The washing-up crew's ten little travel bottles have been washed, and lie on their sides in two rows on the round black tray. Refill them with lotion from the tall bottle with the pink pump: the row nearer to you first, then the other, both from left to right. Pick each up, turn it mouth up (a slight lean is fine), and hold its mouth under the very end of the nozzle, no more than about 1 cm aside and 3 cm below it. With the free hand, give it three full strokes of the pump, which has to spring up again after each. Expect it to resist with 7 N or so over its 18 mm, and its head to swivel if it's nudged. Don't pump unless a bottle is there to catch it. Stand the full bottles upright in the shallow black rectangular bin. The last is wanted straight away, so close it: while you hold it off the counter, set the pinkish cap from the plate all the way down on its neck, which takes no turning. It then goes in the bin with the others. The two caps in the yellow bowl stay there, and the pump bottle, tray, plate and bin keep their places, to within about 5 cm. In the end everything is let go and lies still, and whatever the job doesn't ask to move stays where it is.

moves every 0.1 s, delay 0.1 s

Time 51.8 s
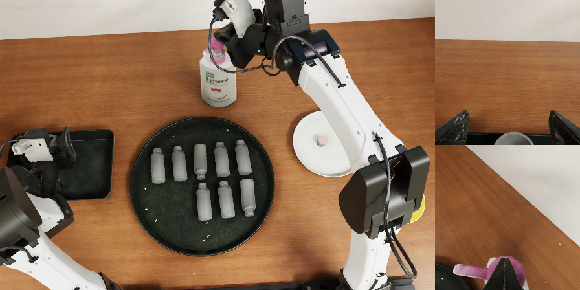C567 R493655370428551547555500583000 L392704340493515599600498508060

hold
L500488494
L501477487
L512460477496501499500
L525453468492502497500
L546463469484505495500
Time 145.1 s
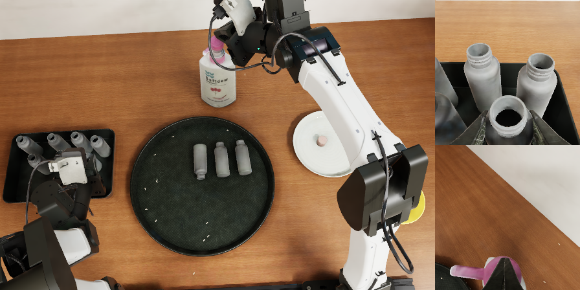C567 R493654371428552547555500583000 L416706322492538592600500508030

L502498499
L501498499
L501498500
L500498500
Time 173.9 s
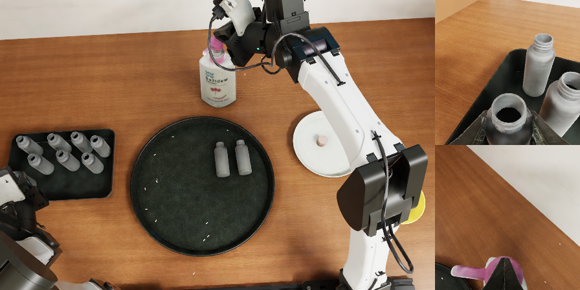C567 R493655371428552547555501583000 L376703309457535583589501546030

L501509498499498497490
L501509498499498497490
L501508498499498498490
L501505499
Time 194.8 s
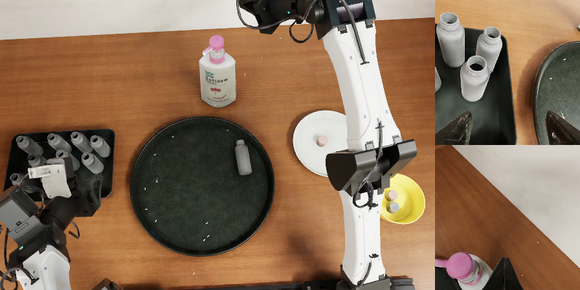C567 R505642380428552547556502583000 L427693307521561576596471497055

R501498501 L559491522471496492500
L560495522470495493500
L563498523471495496500
L565499525472495498500
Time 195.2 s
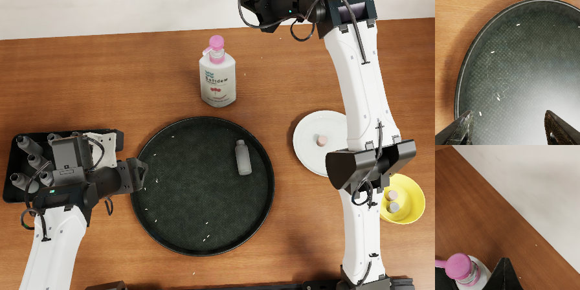C567 R505641380428551547555501584000 L452695311534582546592461501054

L567502525472495501500
L569504526473496503500
L570507526474498505495
L571509526475499507495
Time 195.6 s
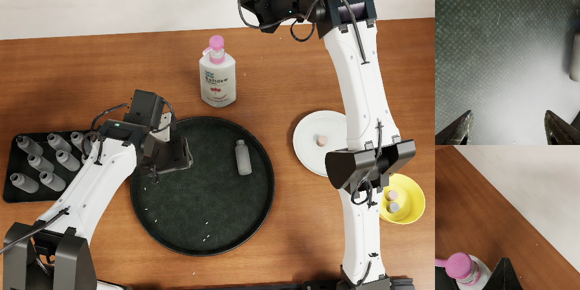C567 R505641380428551546554501584000 L477699317533594510593466512052

L566510524479500508500
L561511523482501509500
L550509521486501508500
L542508520490501507500
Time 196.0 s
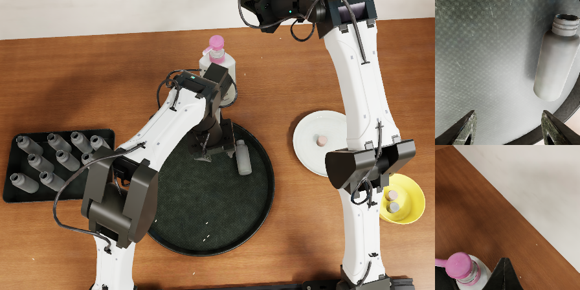C567 R505641380428551546554501584000 L499705322522595479597481516049

L530504515494501504500
L523502513497501502500
L512498509
L507496507
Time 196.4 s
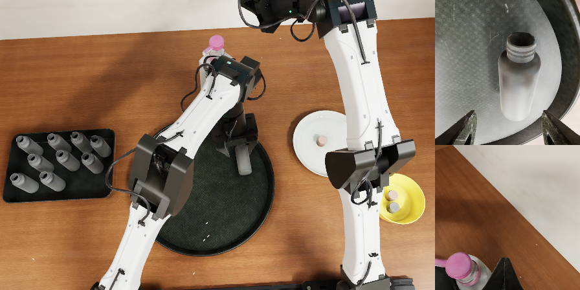C567 R505641380428551546554501584000 L508709326515594469598489515049

L503495504
L502494503
L502496502
L502496502
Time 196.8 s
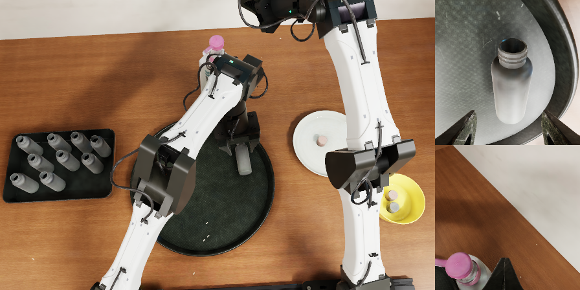C567 R505641380428551546554501584000 L509709327515594469598489515049

L502497502
L501498501
hold
hold
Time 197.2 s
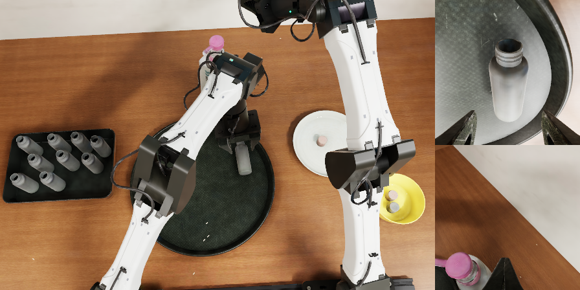C567 R505641380428551546554501584000 L510708327516594470598489515049

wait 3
L501507496
L502515493500501500500
L502522493
L503520496
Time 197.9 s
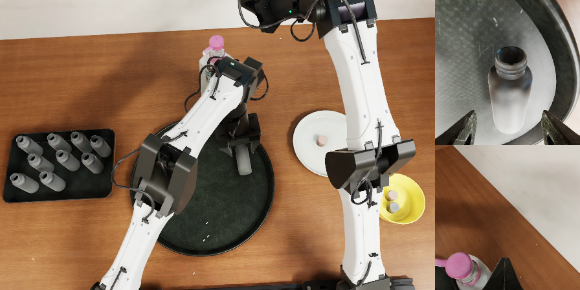C567 R505641380428551546554501584000 L510713326515594468598489515049

L503515501
L500516502
L499514500
L499512499
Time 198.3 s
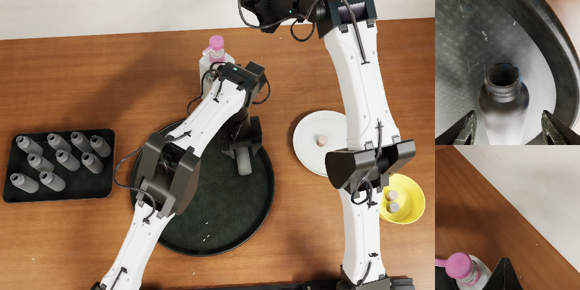C567 R505641380428551546554501584000 L511716327516594469598488515049

L499506500
L500503501
L499503501
L500503501
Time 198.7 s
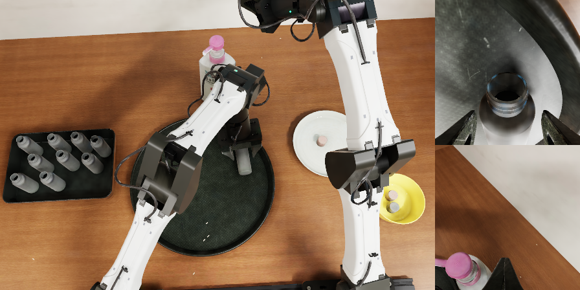C567 R505641380428551546554501584000 L511718327515594469598489515049

L499503499
L498502499
L498502498
L498500499
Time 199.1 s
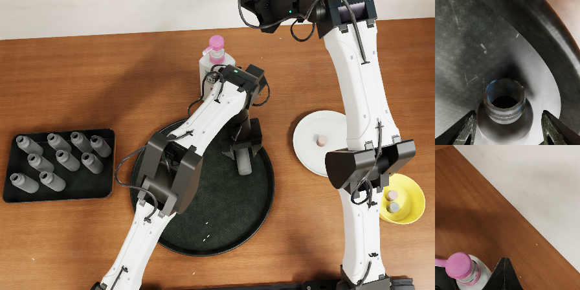C567 R505641380428551546554501584000 L511718327516594469598488515049

L498500499
hold
hold
hold
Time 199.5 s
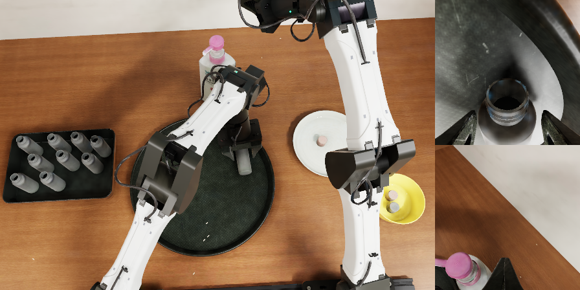C567 R505641380428551546554501584000 L511719327515594469598489515049

L500499500500501500460
L500499500500501500460
L500499501501501500470
L500499501501500500471
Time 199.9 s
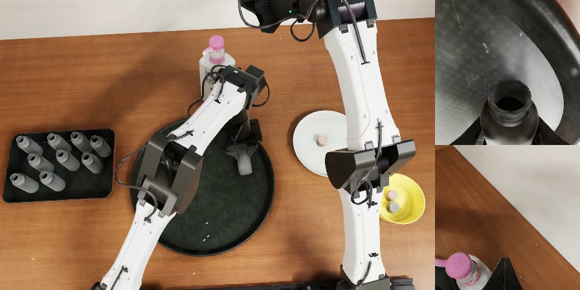C567 R505641380428551546554501584000 L511719327515594469598489515029

L500499501501500500471
L499499500500500500471
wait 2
L500485497
L500471493
L493453499511505497490
L488436511523509492490
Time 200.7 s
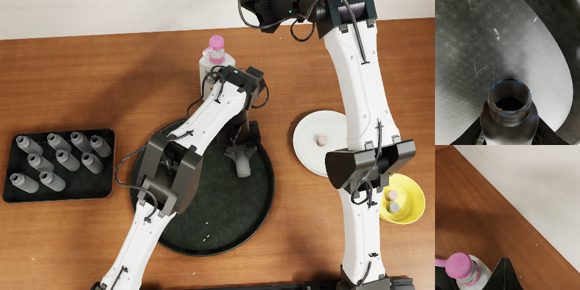C567 R505641380428551546554501584000 L510718325513593466599491515029

L479431522535513488490
L472439528540516488490
L461454530539517491490
L457464529537517493490
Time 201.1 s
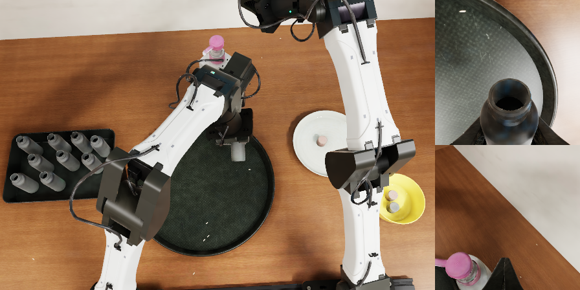C567 R505641380428551546554501584000 L506699331525597500597475496029

L458466528537518494490
L460462526538520493490
R492506493 L464459525539520493490
R484512486 L467459524539521492490
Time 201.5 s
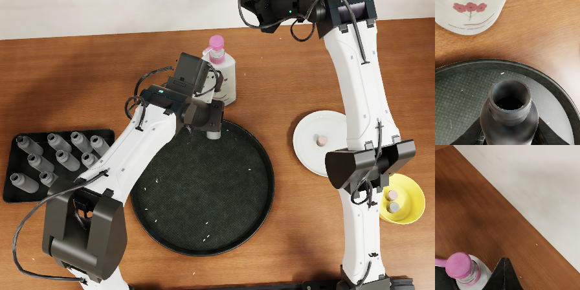C567 R505642381428551547554501584000 L492690343536586537592474470029

R478516473 L480464525535521494490
R469506462 L491468526532520495490
R467500464 L508475526526517497490
R472501472 L516481525520514498490
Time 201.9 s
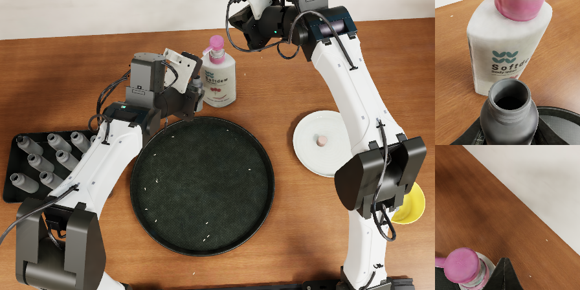C567 R499653376428552545554502584000 L484679354548562561584486448029

R483504485 L518492519512510499490
R490506492 L517499517506507500490
R495498493 L512492513505504499490
R496494492 L511485510506503499490
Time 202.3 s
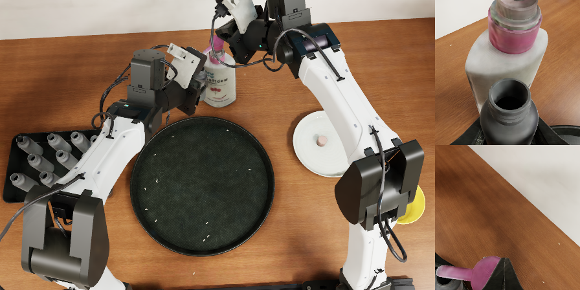C567 R493656373428552546554502584000 L486680360553556564580492441029

R496494491 L509484508505503498490
R496494491 L508485507504503498490
R496494491 L507485507504502498490
R495494491 L507485507504502498490
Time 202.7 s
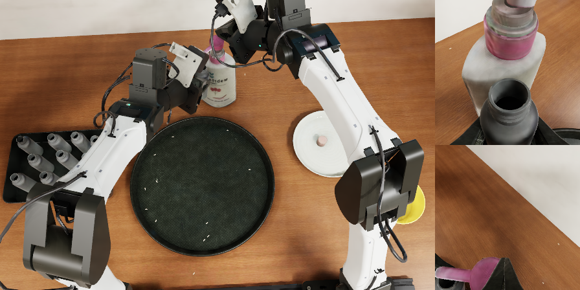C567 R493656373428552546555502584000 L487679360553555564580493440029

R496494492 L506489505503502499490
R497495494 L505495502
R499495497 L503499501
R500495499 L502501500
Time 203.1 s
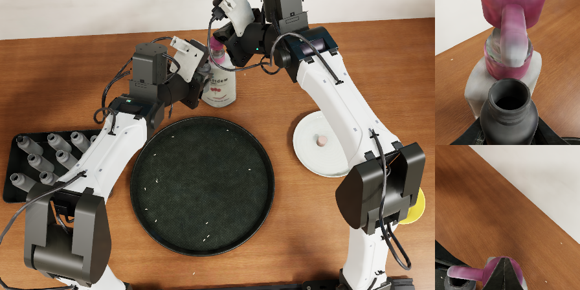C567 R492656371428552546555501584000 L488676362554553565579495439029

R500496500
R500496500
R500496500
R500497500
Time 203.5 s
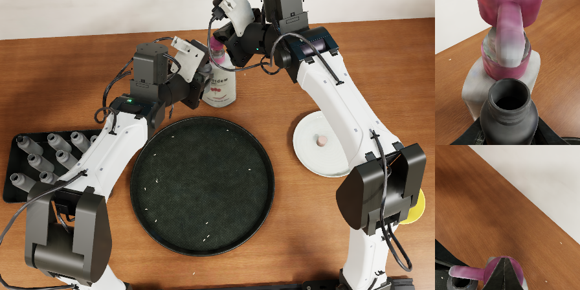C567 R492655371428552546555501583000 L489676362555553565578494438029

hold
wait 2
R503526500496501498500
R505553500492502495500
R508574497487503492500
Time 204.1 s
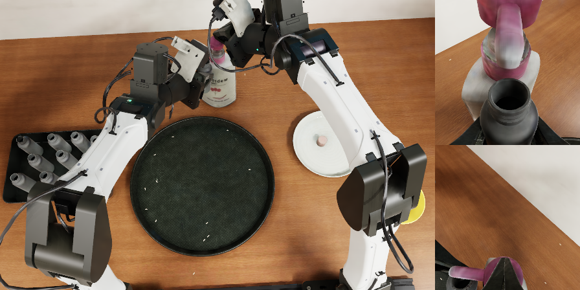C567 R492656371428551547555500583000 L489676362555553565578494438029

R511593495481504489500
R512601494479504488500
R512602494478505488500
R512591496480505488500
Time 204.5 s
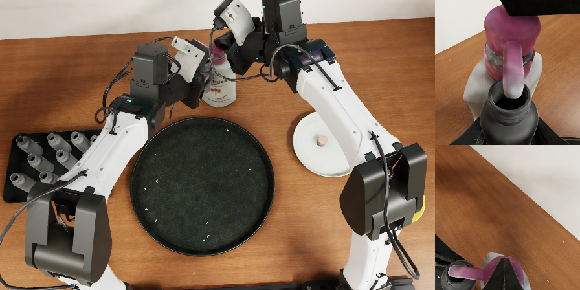C567 R492660370428550548555500584000 L489676362555553565578494438029

R512588495480505488500
R507552499487503492500
R502516503494501497500
R500498502496500498500
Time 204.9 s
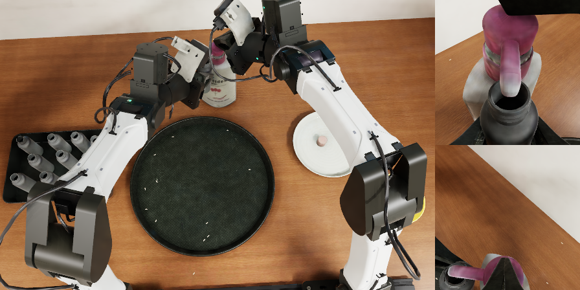C567 R492660370428550548555500583000 L489676362555553565578494438029

R498479504500500500500
R499490504
R499503504
R501531505494501497500
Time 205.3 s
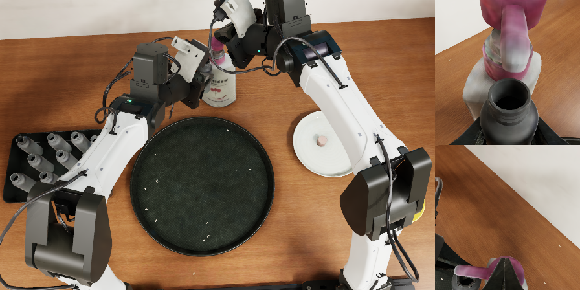C567 R493654370428550548555500583000 L489676362555553565578494438029

R504556504489502494500
R506579502485503491500
R509593501483504490500
R510600497480504489500
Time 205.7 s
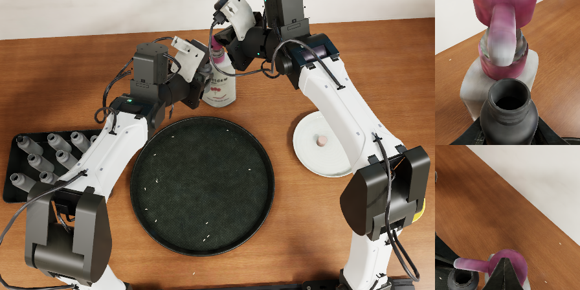C567 R493657370428550548555500583000 L489676362555553565578494438029

R512603495479504488500
R511591497481504489500
R511588496480504489500
R506552500487502493500
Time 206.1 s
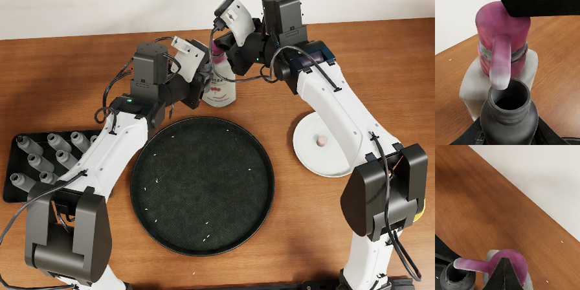C567 R493661370428550548555500583000 L489676362555553565578494438029

R501515504494501497500
R499497504497500499500
R497479505501499501500
R498491504
